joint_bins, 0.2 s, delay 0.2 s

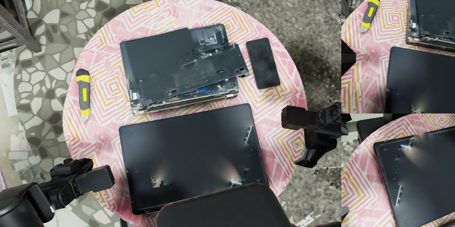R joints -78 -96 112 -141 -33 47 39, 183 -296 155, -14 31 -94, 93 -27 -23, 95. L joints -87 96 -131 -153 12 47 -11, 239 246 164, 36 -26 -89, -93 -13 -34, 0. Camera 148 45 1139, 18 -4 -98, -19 -98 0

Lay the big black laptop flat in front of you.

done
